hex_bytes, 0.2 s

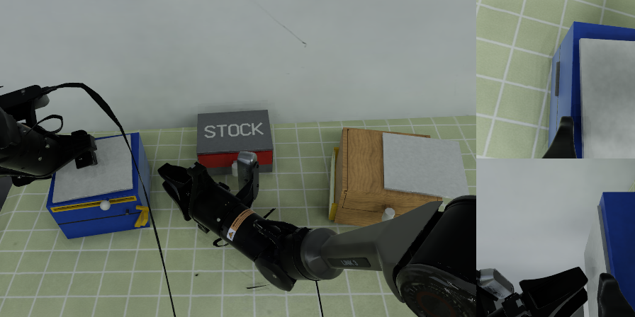R -124 482 398, -77 0 64, 0 100 -1, 26. L -285 465 417, 3 85 52, 97 -16 20, 69. Camera 581, -3 74 67, 100 4 0

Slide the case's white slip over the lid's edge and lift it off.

800800800800800800BEA7F485D80A80C7FF7F24E7
